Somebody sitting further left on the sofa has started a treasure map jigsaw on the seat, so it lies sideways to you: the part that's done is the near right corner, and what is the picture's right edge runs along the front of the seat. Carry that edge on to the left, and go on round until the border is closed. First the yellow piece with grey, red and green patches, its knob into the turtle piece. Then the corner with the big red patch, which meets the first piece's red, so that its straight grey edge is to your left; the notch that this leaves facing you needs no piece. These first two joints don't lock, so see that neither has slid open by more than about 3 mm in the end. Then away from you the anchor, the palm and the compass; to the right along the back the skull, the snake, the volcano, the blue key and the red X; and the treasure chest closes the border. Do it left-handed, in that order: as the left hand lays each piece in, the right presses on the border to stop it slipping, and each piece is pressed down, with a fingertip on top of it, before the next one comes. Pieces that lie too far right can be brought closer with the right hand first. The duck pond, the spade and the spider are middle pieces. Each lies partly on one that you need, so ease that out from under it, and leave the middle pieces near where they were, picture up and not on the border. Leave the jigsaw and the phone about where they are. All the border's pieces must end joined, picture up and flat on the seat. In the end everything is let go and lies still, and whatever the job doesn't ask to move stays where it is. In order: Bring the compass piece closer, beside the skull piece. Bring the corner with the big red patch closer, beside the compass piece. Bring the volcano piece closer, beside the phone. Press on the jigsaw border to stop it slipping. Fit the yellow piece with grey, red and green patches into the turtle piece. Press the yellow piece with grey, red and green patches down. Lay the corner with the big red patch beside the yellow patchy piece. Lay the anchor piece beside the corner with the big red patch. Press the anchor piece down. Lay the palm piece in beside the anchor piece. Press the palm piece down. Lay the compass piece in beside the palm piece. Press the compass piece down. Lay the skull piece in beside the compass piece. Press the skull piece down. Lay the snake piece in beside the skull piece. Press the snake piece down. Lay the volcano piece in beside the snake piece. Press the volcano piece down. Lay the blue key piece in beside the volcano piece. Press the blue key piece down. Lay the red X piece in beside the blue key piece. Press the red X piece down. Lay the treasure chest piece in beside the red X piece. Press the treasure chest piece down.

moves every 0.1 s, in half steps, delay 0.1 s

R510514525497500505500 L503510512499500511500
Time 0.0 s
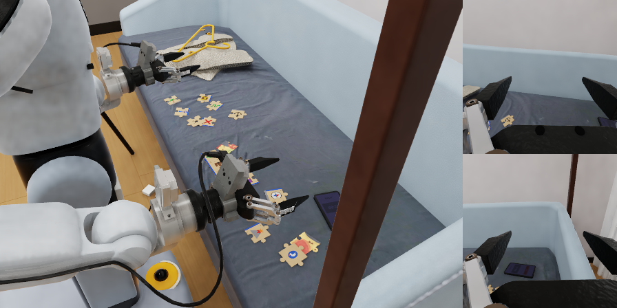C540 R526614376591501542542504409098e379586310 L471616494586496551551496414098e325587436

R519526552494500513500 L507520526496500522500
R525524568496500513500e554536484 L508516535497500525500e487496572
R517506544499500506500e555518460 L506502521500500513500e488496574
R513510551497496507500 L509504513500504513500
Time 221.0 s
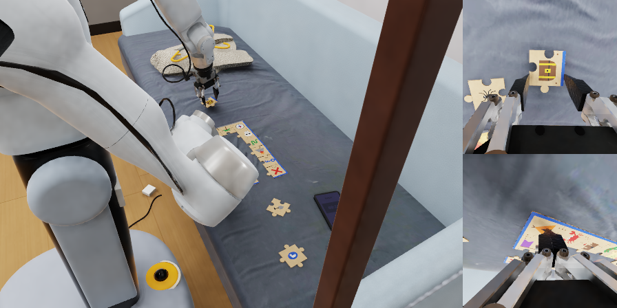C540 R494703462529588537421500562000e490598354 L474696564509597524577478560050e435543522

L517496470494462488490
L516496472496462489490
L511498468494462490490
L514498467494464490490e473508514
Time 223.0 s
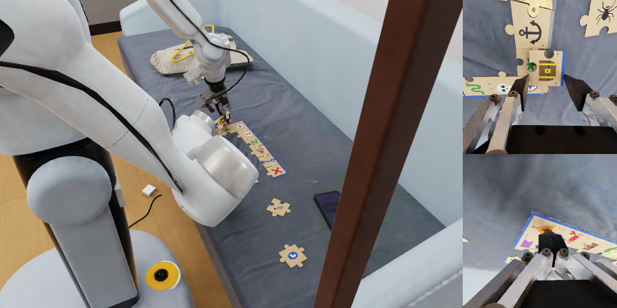C540 R494703462529588537421500562000e490598354 L488694535513597520448489585050e421553527

L513502469493462492490
L511500472495466493490
L512500475495472493490
L509502478495478493490
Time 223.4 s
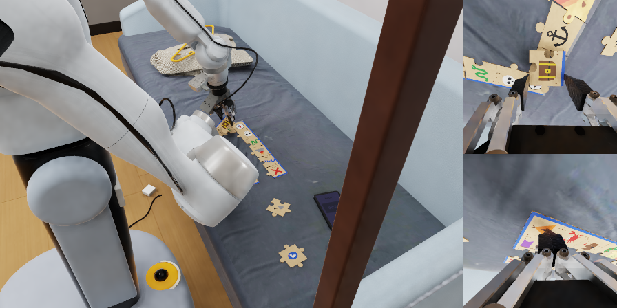C540 R494703462529588537421500562000e490598354 L490694529514597520427496568050e420555526

L503502488497488496490
L503500490498490499490
L505500489497484496490
L508500484495482496490
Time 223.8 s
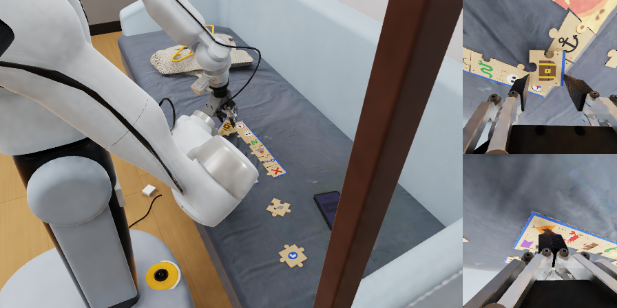C540 R494703462529588537421500562000e490598354 L491694527514597519420500560050e420557526

L503502484497484496490
L505500489499488497490
L502500492
hold
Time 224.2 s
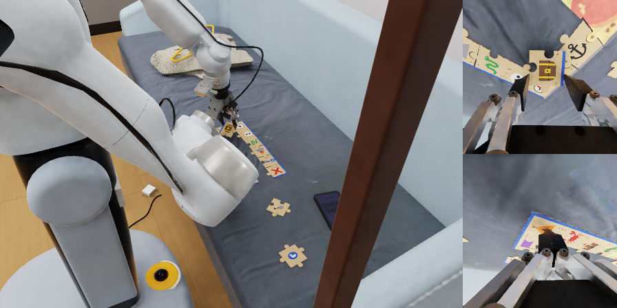C540 R494703462529588537421500562000e490598354 L492694524514597519414503552050e420558525

hold
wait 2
L505502489497484496490
L511502477495468493490
L514500467493464492490
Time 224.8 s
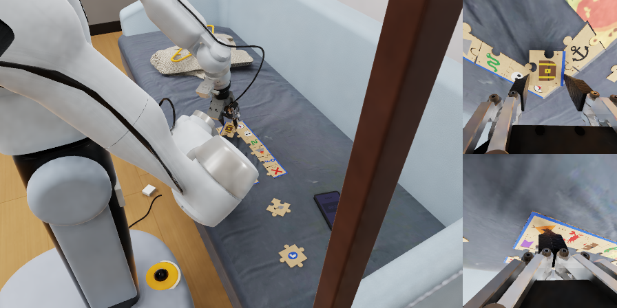C540 R494703462529588537421500562000e490598354 L493694523515597519410505544050e419559525

L515500465491464491490
L514500467491464491490
L513502469493464492490
L514502467493464492490
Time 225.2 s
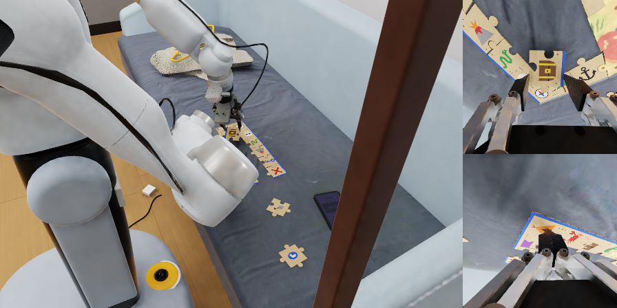C540 R494703462529588537421500562000e490598354 L496694517515597518402512518050e419563524

L515500465493464492490
L517500466491462491490
L517500464491464491490e488534488
L516502468493464492490e487536485
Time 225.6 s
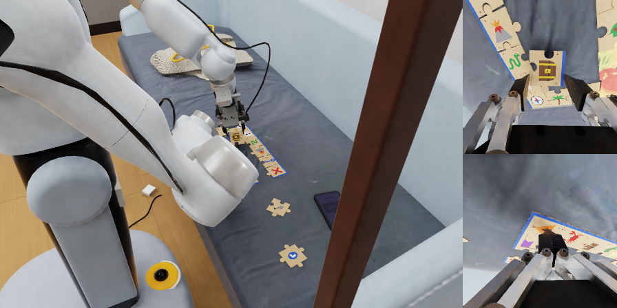C540 R494703462529588537421500562000e490598354 L498694511516597518402518490050e418568522

L513502464491462491490
L515502465491462491490
L516502468491464491490
L518502468486468491490
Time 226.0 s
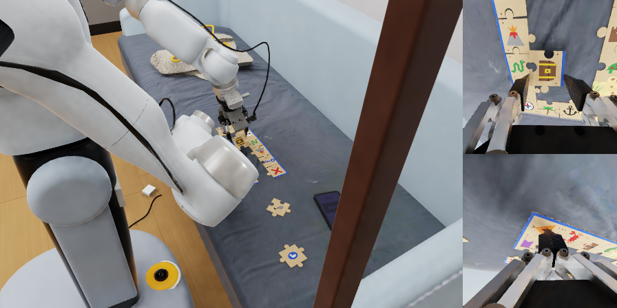C540 R494703462529588537421500562000e490598354 L501694505517597517410522462050e416575519

L510500478495478496490
L509500482497476496490e411668372
L511500477498464495490e399714300
L497510465489444495490e410712260
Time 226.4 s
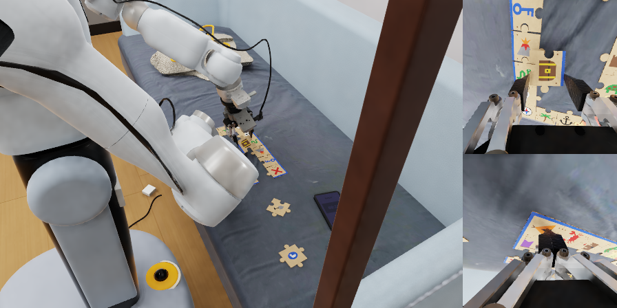C540 R494703462529588537421500562000e490598354 L506693500520597515415525453050e412585510

L474520481485432495490e434674248
L460530485481428498490e460628252
L461534475480432499490e490584273
L479526456479444497490e517540313
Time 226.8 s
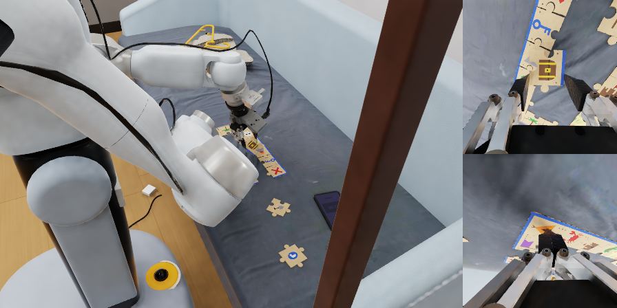C540 R494703462529588537421500562000e490598354 L508693496520596518436527428050e404611476

L505512453478462490490
L509504473486482491490
L501502498497494496490
hold
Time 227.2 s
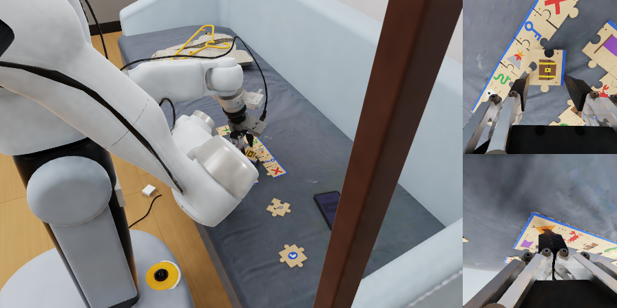C540 R494703462529588537421500562000e490598354 L507695490521597511455520413050e406615454

hold
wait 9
L504504491492494494490
L504504491492494494490
L496504500
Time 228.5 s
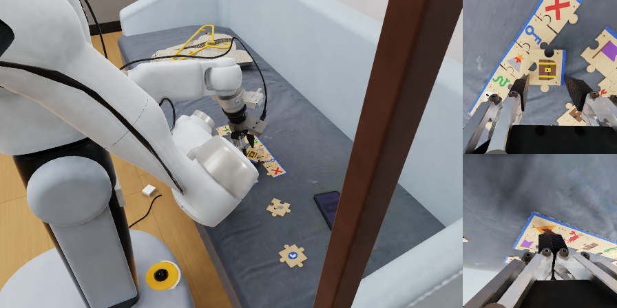C540 R494703462529588537421500562000e490598354 L508696489524597509458519411050e405616454

hold
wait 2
L502498501494512495490
L503496499487524489490
L494496508488526488490
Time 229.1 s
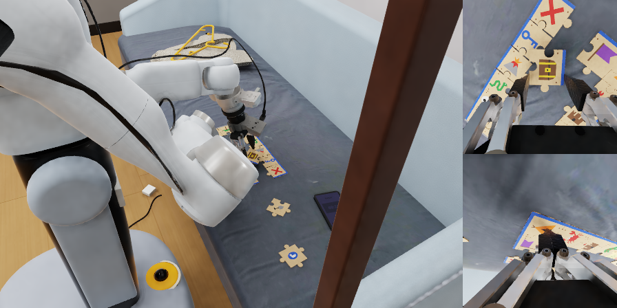C540 R494703462529588537421500562000e490598354 L509696487527596504453517413050e404616455

L494498508489526486490
L496498505490526484490e461496557
L495498506490526484490e461492568
L488504510496516494490
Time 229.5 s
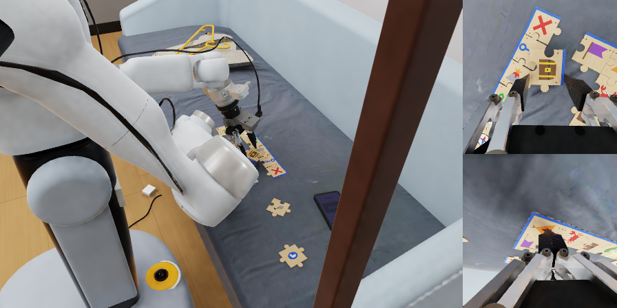C540 R494703462529588537421500562000e490598354 L510694487539592488439516422050e398616463

L489506508
L497502496
hold
hold
hold
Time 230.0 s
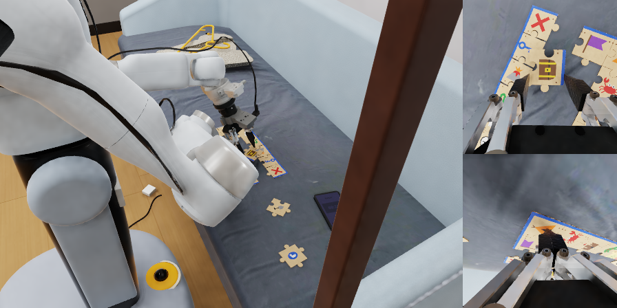C540 R494703462529588537421500562000e490598354 L509694489539591486437516424050e396615468

hold
Le489494528
Le482486556
L498500508e482480569
L500500504e485476573
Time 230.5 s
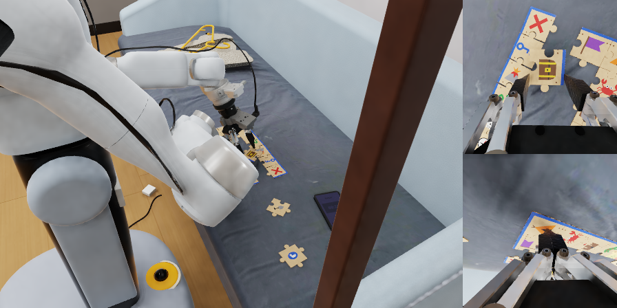C540 R494703462529588537421500562000e490598354 L509694488539591486437515424050e394613473

L497502501e487470578
L494504504e488464585
L489508504e490458589
L487508505e495454589
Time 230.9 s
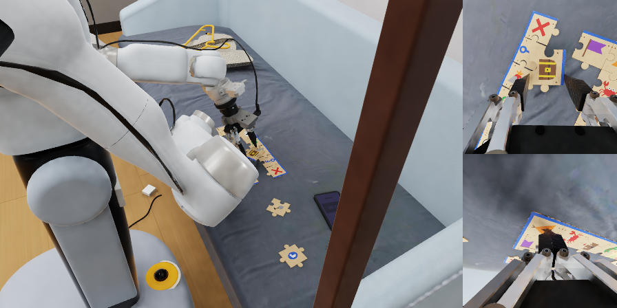C540 R494703462529588537421500562000e490598354 L510693488540590486436516425050e393609485

L485510504e497450588
L486508506e505446587
L486508506e510442585
L484510510e514438580
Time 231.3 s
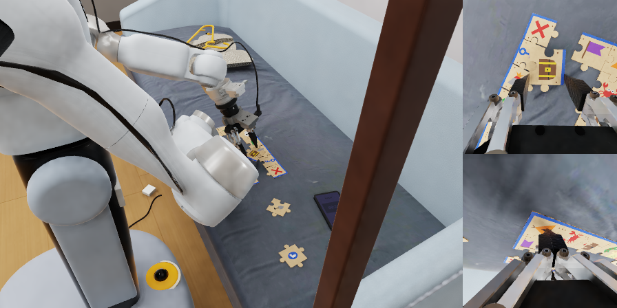C540 R494703462529588537421500562000e490598354 L511693487540590485436517425050e393602497

L484510510e519436576
L483508512e524432574
L485508513e529430569
L485508513e534428563
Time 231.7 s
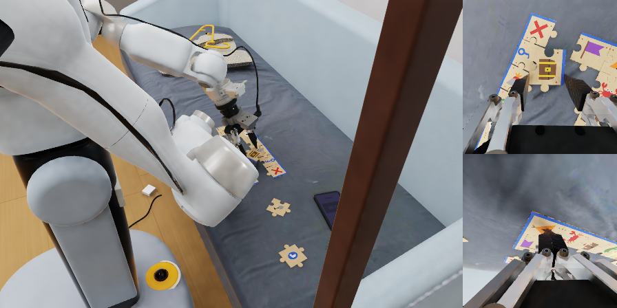C540 R494703462529588537421500562000e490598354 L510694487540590485435516425050e397593508

L487506514e538426559
L485506517e543424554
L488506516e547422550
L488506516e554420544
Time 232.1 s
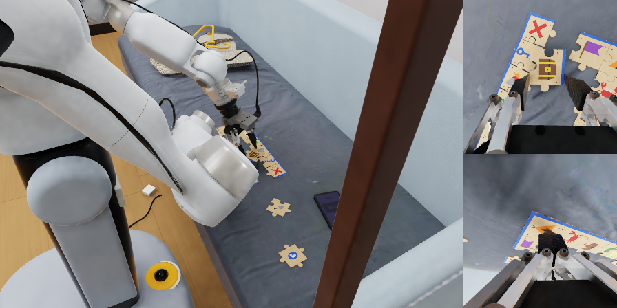C540 R494703462529588537421500562000e490598354 L510694487540590485435516426050e402584516

L489506517e560418540
L490504520e566414534
L492504521e571412528
L492502521e576412521
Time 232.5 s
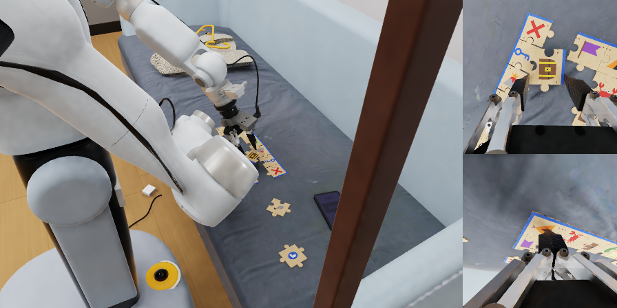C540 R494703462529588537421500562000e490598354 L509694486539591484435515425050e411573521

L492502521e582410515
L495502520e588410507
L496500522e591410500
L495500524e595410493
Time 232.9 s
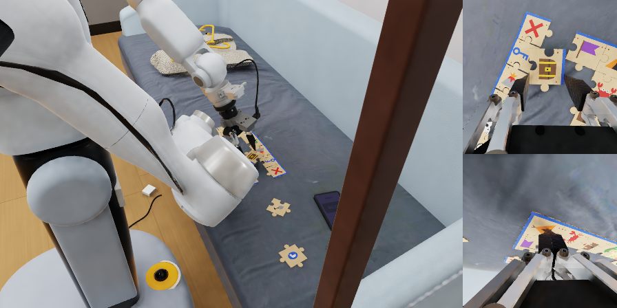C540 R494703462529588537421500562000e490598354 L509695485539591484435515425050e420564523

L495498533506496501490e590414488
L495498542506494501490
L498498537506494501490
L499498524503494499490e537462492
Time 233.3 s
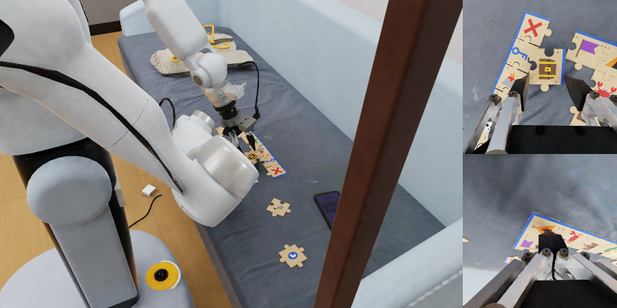C540 R494703462529588537421500562000e490598354 L509695486539591485435515426050e428557522

L497498521e537464493
L498498523
L499498524503494499490
L499498524503494499490
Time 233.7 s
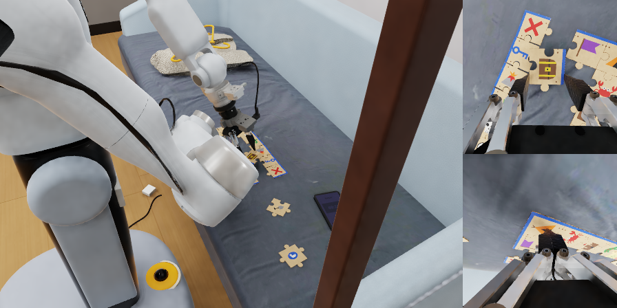C540 R494703462529588537421500562000e490598354 L509695486539591485435516426050e431555522

L496500518
L489504513
L492504507
L496502505
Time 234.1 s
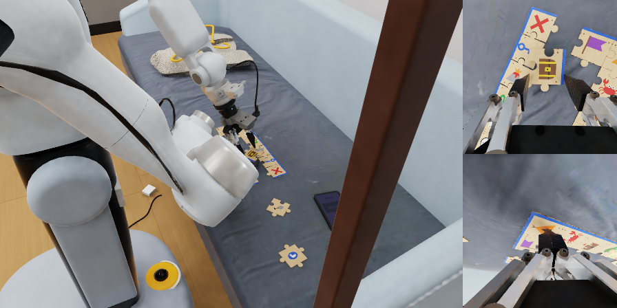C540 R494703462529588537421500562000e490598354 L509694488540591486436516425050e432553521

hold
hold
hold
hold
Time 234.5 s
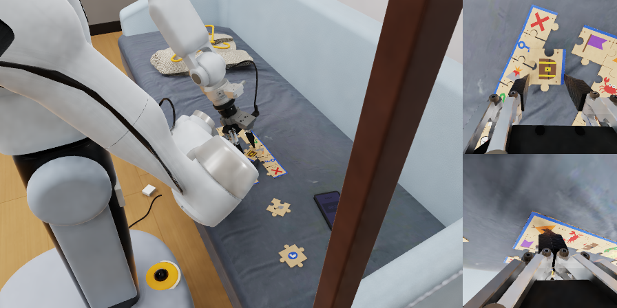C540 R494703462529588537421500562000e490598354 L509695489539591487436517425050e433553521

L503500495498490504490
L505500489495482506490
L510498478494472508490
L509500478494466508490
L510500469492466507490
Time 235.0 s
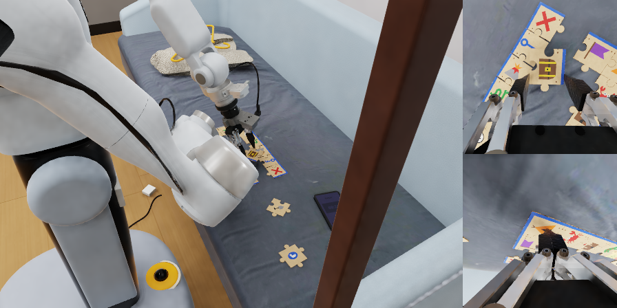C540 R494703462529588537421500562000e490598354 L510695487537592491449512415050e433554520

L509502473494464508490
L510500474494464508490
L510500469492464507490
L511500472493464505490
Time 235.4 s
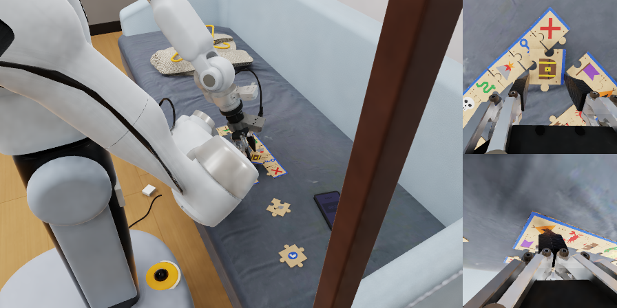C540 R494703462529588537421500562000e490598354 L511695483533594496473506404050e434558518

L510502474495464506490
L510500476495464506490
L510500474496464505490e517518479
L511502477496462505490e518518477
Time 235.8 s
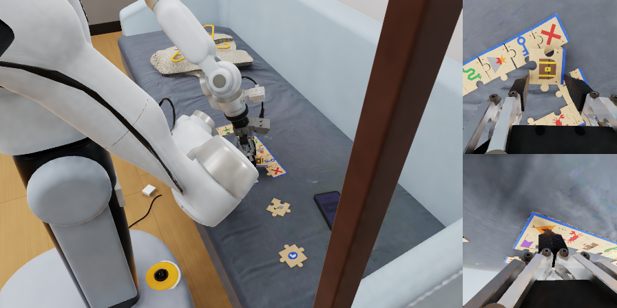C540 R494703462529588537421500562000e490598354 L513694478529596501500501400050e435563515

L511504477498464504490
L513508477498462504490
L510512474496462503490
L510516480497472501490
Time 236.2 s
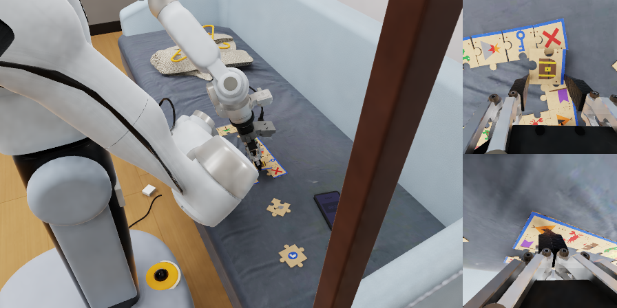C540 R494703462529588537421500562000e490598354 L515695474525596508527500404050e438568511

L503518488497484501490
L501518494499488502490
L502516496500490500490
L503516493500490500490
